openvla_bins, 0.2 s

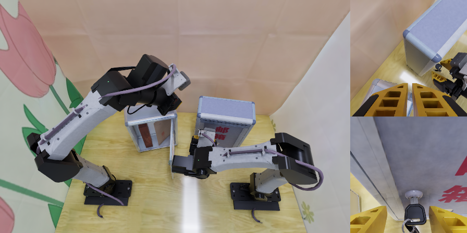R 119 93 795, 18 -50 85, 98 17 -10, 42. L 6 -55 648, 60 5 80, 55 70 -45, 3. Camera 873, -2 -53 -85

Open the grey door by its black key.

128 126 131 128 129 129 114 128 128 128 128 128 128 7
